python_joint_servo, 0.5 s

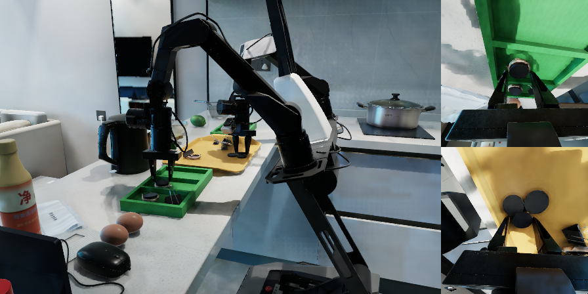R joints 48 133 -71 10 -1 -26, 232 -17 20, -8 20 -98, 95 -29 -14, 43. L joints 8 119 -63 16 7 81, 335 396 40, -2 12 -99, -96 -28 -1, 40. Camera -152 1132 389, 37 -89 -28, -92 -38 0
right.servo_j([0.846, 2.316, -1.231, 0.172, -0.023, -0.459])
right.gripper.move(0.043)
left.servo_j([0.134, 2.074, -1.102, 0.287, 0.116, 1.409])
left.gripper.move(0.040)

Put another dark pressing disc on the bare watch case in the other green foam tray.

right.servo_j([0.842, 2.316, -1.238, 0.169, -0.022, -0.461])
right.gripper.move(0.028)
left.servo_j([0.130, 2.077, -1.110, 0.300, 0.115, 1.405])
left.gripper.move(0.046)
